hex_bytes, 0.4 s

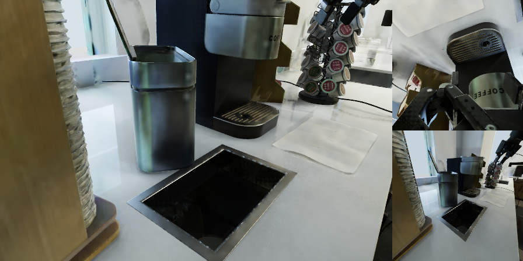R 263 4 541, -19 86 48, -92 1 -39, 61. Camera 297, 2 42 91, 100 -4 0

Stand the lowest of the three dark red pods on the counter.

6AE351A75A82659B5D4DE
